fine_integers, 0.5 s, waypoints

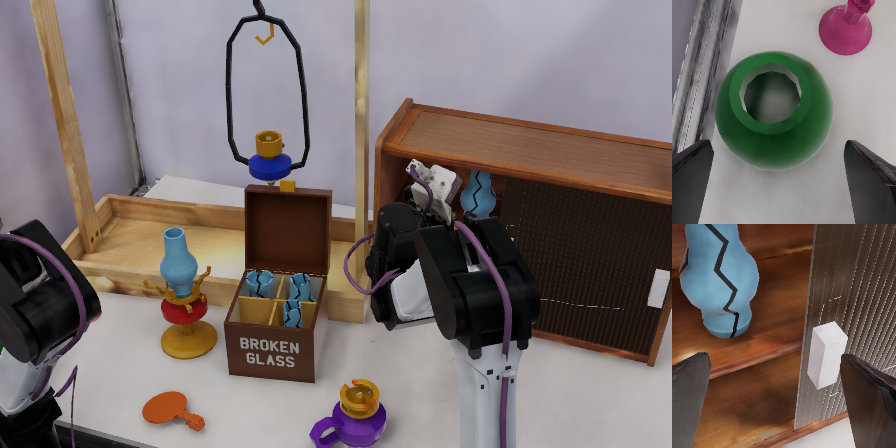R 453 -185 217, 89 -46 8, -46 -89 1, 75. L 178 482 117, 84 15 -52, 17 -99 0, 74. Camera -545 -301 884, 79 26 -55, 31 -95 0
45326,-18519,21720,18655,-4435,20182,7477,17814,48204,11698,-26619,-2313,-14882,7354

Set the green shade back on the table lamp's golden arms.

45323,-18518,21706,18668,-4410,20157,7398,21550,49214,8980,-26642,-2360,-14842,7364
